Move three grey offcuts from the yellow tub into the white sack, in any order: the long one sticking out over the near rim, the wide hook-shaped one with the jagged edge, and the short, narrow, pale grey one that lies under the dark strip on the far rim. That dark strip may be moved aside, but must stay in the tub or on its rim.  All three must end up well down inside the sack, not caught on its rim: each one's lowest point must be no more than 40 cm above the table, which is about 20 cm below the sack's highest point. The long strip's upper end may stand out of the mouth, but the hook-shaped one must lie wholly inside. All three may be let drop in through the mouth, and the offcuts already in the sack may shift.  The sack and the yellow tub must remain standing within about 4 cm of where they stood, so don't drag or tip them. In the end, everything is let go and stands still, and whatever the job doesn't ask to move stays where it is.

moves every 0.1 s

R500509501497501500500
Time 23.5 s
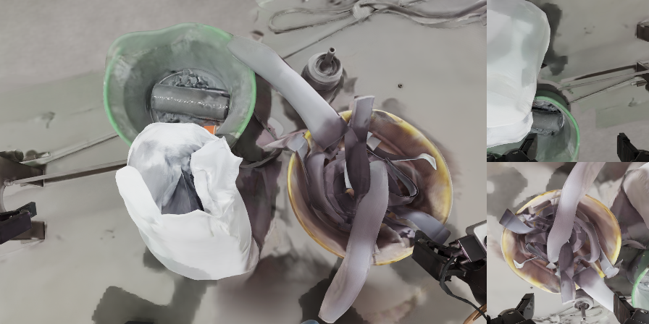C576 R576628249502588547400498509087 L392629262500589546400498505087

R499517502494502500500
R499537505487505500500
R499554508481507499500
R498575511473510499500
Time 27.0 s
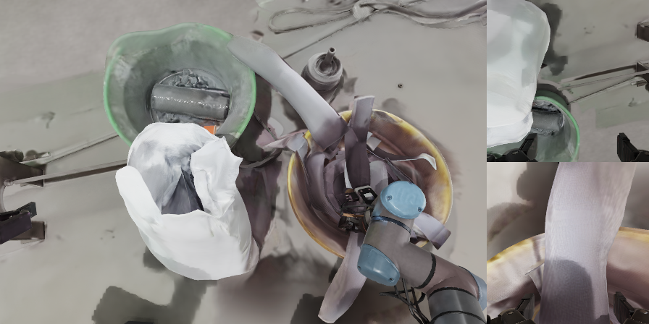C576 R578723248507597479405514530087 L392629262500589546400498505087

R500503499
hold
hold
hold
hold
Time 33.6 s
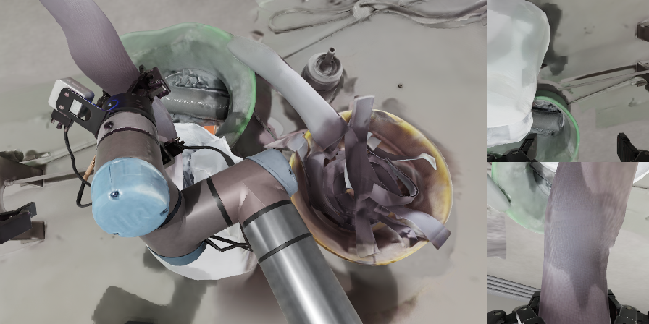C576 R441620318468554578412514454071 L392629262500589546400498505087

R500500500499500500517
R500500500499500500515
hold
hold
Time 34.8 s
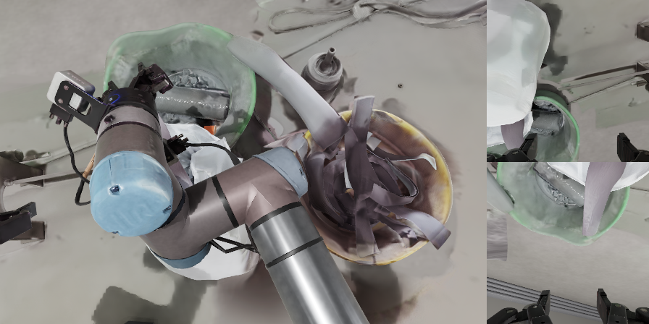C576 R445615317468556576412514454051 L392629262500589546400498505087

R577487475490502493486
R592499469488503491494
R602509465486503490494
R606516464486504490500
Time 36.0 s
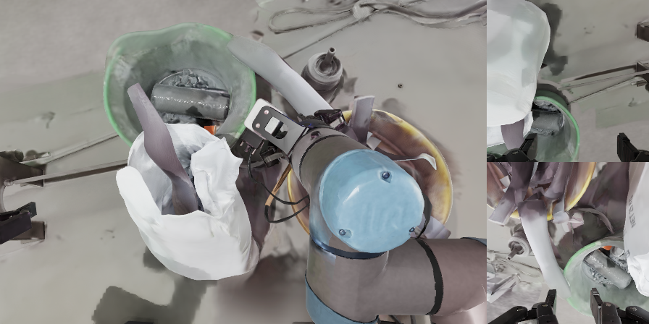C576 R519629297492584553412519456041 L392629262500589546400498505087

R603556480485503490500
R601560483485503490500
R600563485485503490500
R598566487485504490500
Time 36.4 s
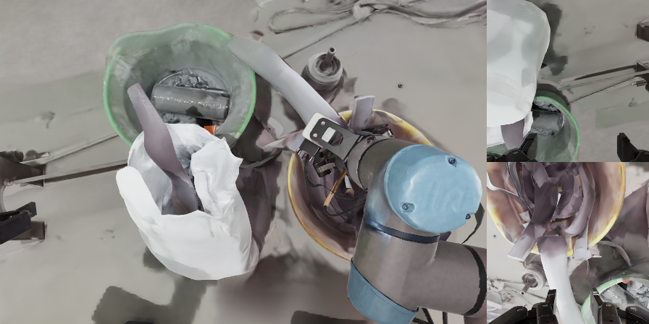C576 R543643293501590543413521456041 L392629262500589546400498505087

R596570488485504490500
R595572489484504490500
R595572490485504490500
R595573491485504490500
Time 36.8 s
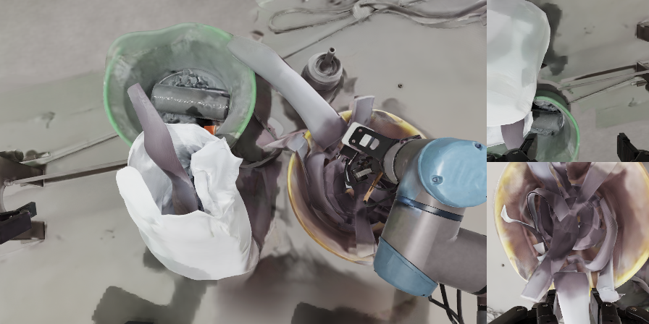C576 R566659291510595531413523457041 L392629262500589546400498505087

R595573491485504490500
R594574492485503490500
R593574492485503490500
R588579493486503491500
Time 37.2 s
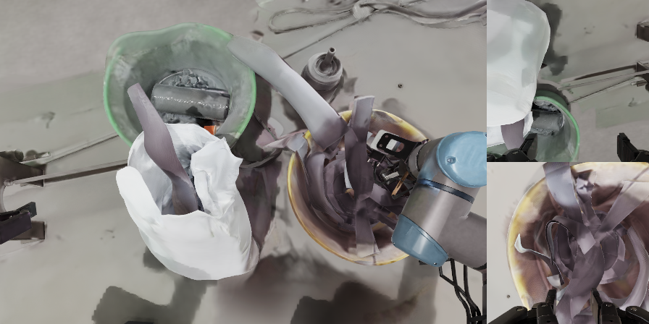C576 R589676289519596519414525457041 L392629262500589546400498505087

R583583494487503492500
R571585496490502494500
R561585498492502495500
R546578499495501497500
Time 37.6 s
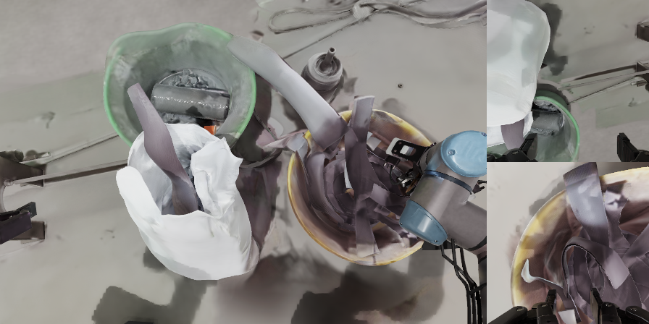C576 R607696288524596510414526456041 L392629262500589546400498505087

R535570500496501498500
R524555500
R516543500
R509528500
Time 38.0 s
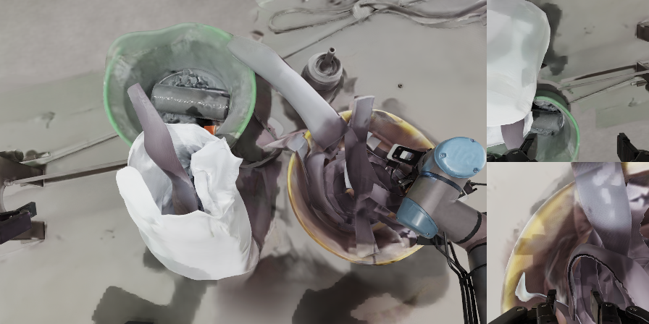C576 R614710289526596508414526456041 L392629262500589546400498505087

R505518499
R502510499
R501506499
R500504499
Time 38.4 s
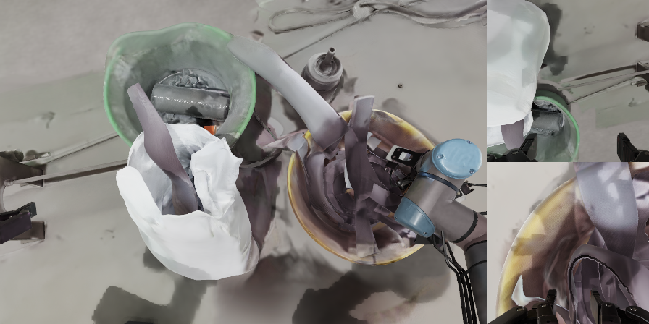C576 R615713289526596507414526456041 L392629262500589546400498505087

R500503499
R500502499
hold
hold
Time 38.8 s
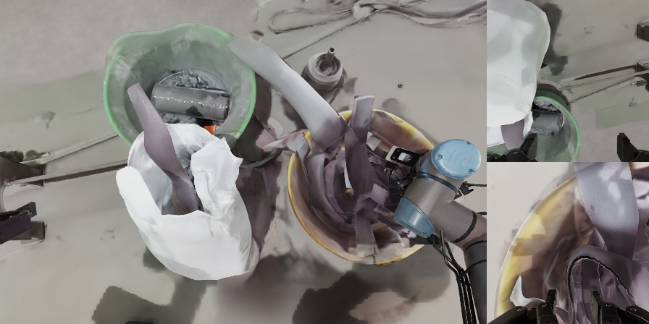C576 R615714289526596507414526456041 L392629262500589546400498505087

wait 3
R502508501
R505516501
R509532502501500499500
R513546502
R513549503
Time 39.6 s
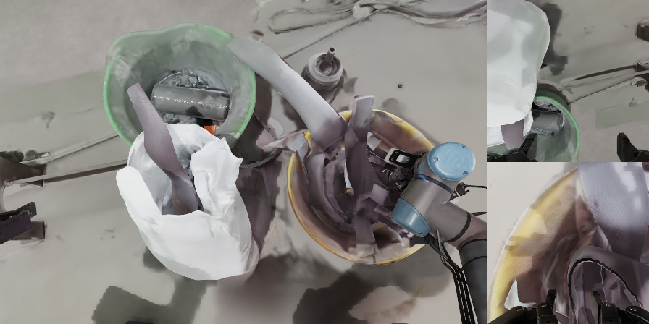C576 R616718289526596507414527456041 L392629262500589546400498505087

R513548503
R511540502
R509532502
R506522501
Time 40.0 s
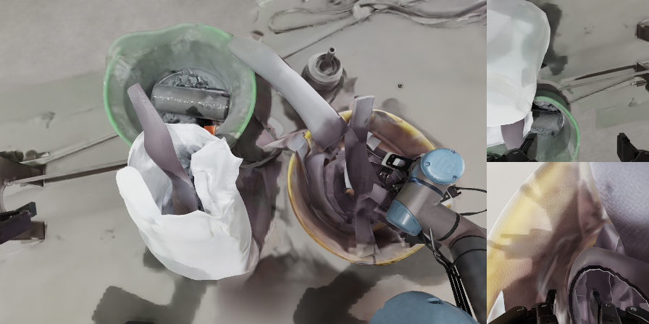C576 R620730290527596508414527456041 L392629262500589546400498505087

R503513501
R502507501
R500504501
R500502500
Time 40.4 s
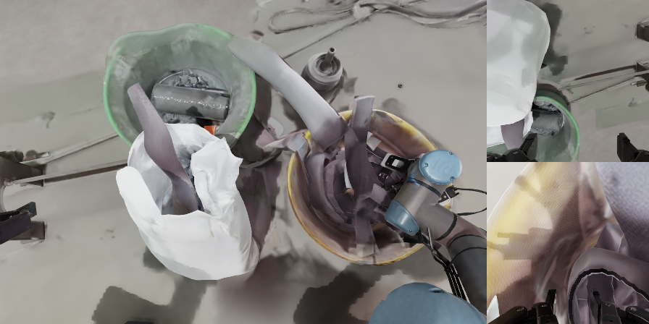C576 R620733290527596508414527456041 L392629262500589546400498505087

hold
hold
hold
R500500500500501500460
R500500500500501500460
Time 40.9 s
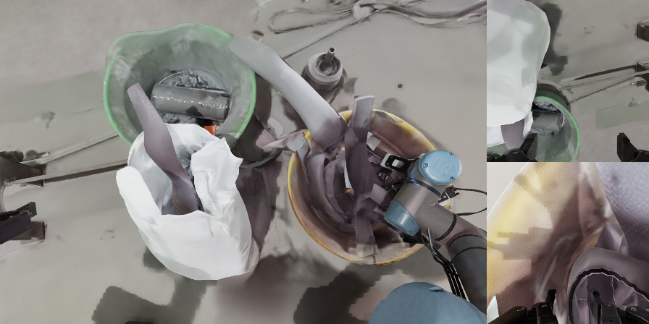C576 R620733290527596508414527456041 L392629262500589546400498505087

R500500500500501500460
hold
R500500500500500500475
R500500500500500500490
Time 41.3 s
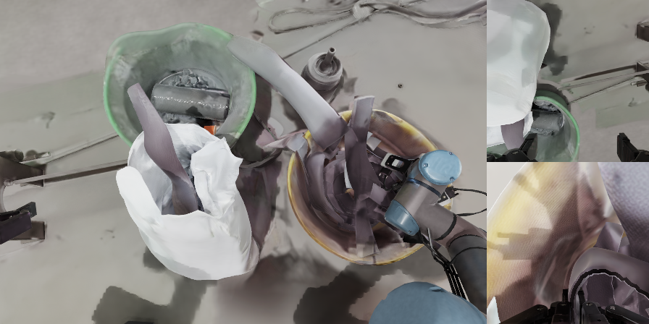C576 R620733290527596508414527457009 L392629262500589546400498505087

R500500500500500500491
R500500500500500500491
R500491500
R500482500
R500461500
R499442501
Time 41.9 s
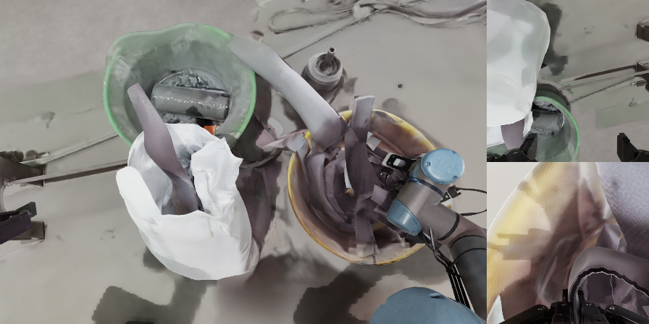C576 R620729289526596507414527457009 L392629262500589546400498505087

R493421502501502501491
R487405502501504502491
R473398502502509504491
R460394502502514505491
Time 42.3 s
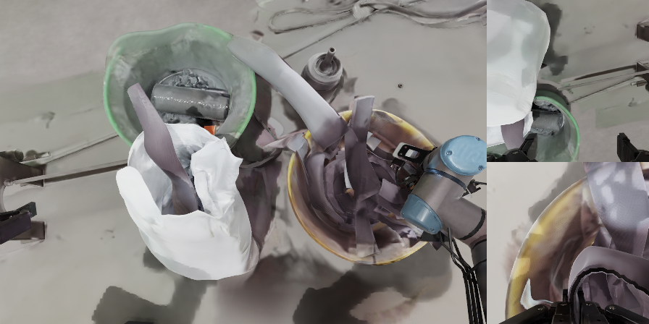C576 R617709290525597507412526460009 L392629262500589546400498505087

R444399502503519508492
R431404502504524510491
R420412502504528511491
R412417502505530513491
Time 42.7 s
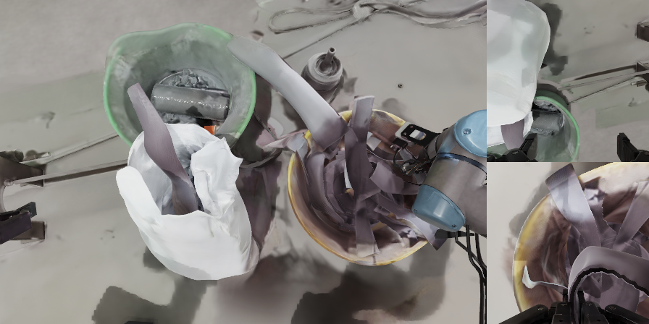C576 R602686291519598505404519478009 L392629262500589546400498505087

R407421502505532513492
R405424502505533514492
R404425502505533514492
R403425502505534514492
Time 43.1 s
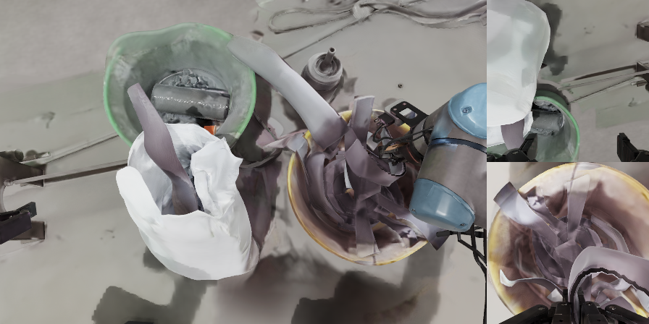C576 R580668291509599505401509505009 L392629262500589546400498505087

R403425502504534514492
R403425503504534514492
R403426503504534514492
R403426503505533514492
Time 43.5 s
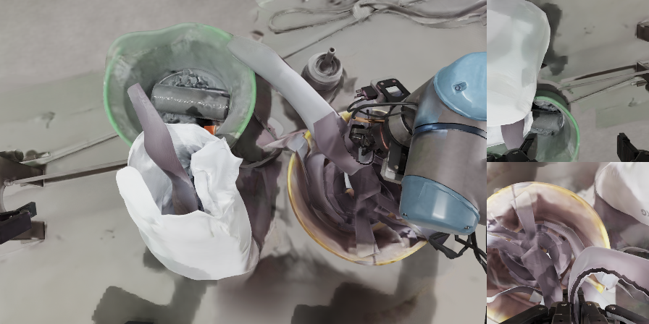C576 R560653292500600507405498530009 L392629262500589546400498505087

R402428502505533514492
R400430502505533514492
R397435501505532513491
R394440500504531512492
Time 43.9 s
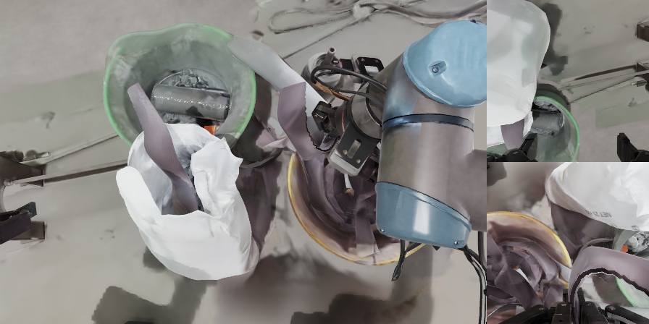C576 R533634293491599513419485557009 L392629262500589546400498505087

R391448499504529510492
R388454498504528509492
R386465497503526508492
R384471496503525507492
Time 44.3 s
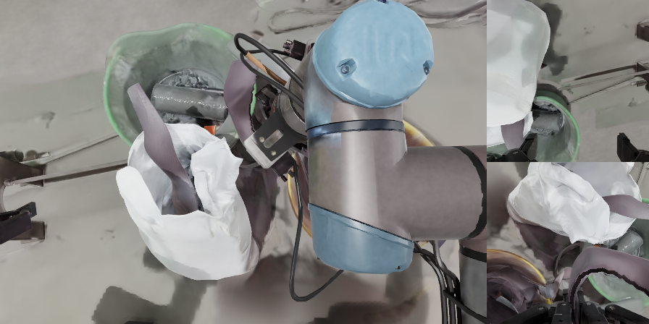C576 R510624293487598518434478572009 L392629262500589546400498505087

R383481496502523505492
R381488495502521503492
R382495494501520502492
R384501493501518501492
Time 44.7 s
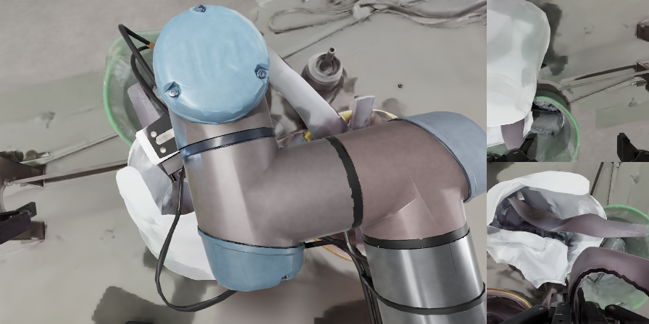C576 R482620292488597522450475583009 L392629262500589546400498505087

R397516494501516501492
R410529494501513501492
R433548496501510500492
R453562497500507500492
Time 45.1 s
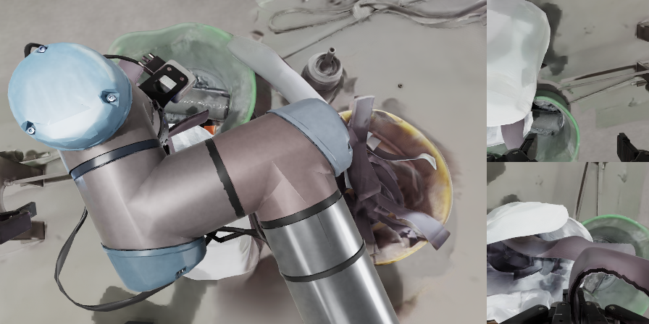C576 R456626291490597524462474589009 L392629262500589546400498505087

R472573498500504500492
R485579498
R492575499
R497570499
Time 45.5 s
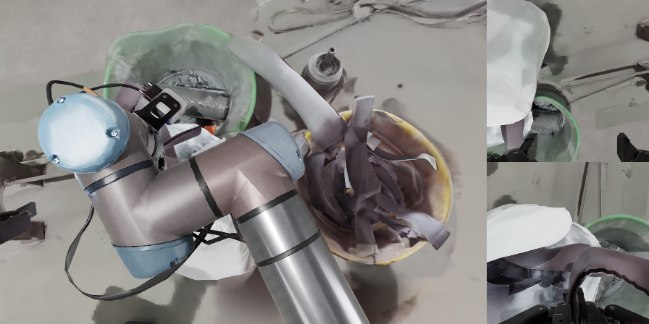C576 R451642291491597524464475590009 L392629262500589546400498505087

R499555499
R499543499
R500528499
R500517500
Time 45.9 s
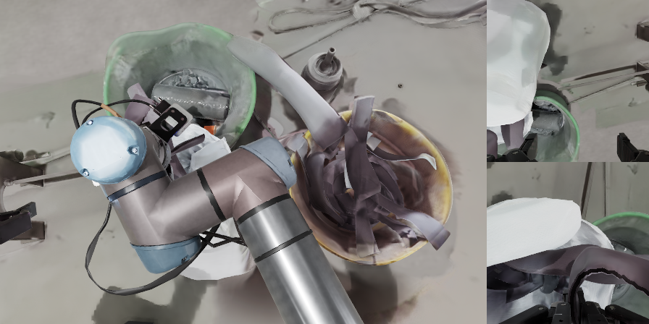C576 R451655290491597524464475590009 L392629262500589546400498505087

R500509500
R500505500
R500502500
hold
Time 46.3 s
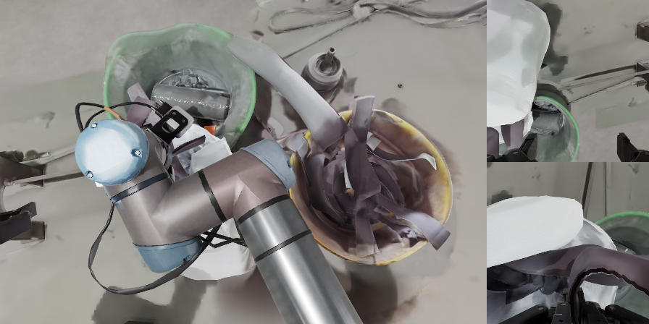C576 R451656290491597524464475590009 L392629262500589546400498505087

hold
hold
hold
R500500500500500500537
R500499500500500500537
